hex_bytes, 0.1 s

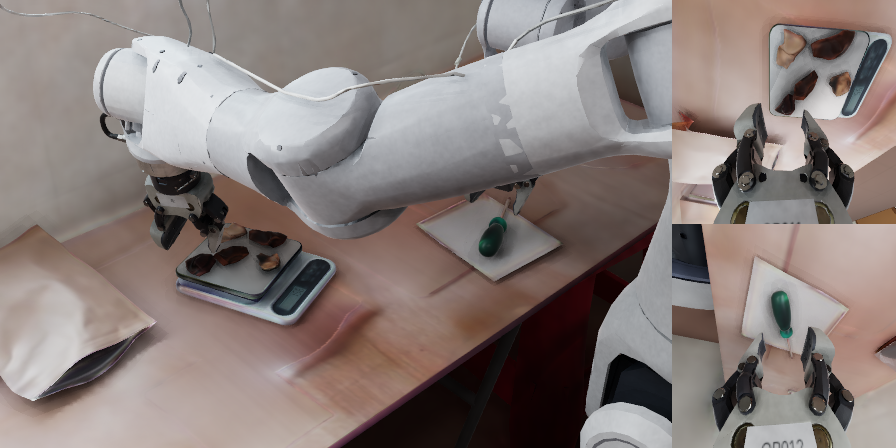R 214 668 1035, -6 99 -10, -87 0 50, 52. L -173 663 941, 9 96 25, 94 0 -34, 49. Camera 732, 0 56 83, 100 0 0

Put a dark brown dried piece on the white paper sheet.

81980280E8017CD7BEA1C7D67E780280C7BF832AA7
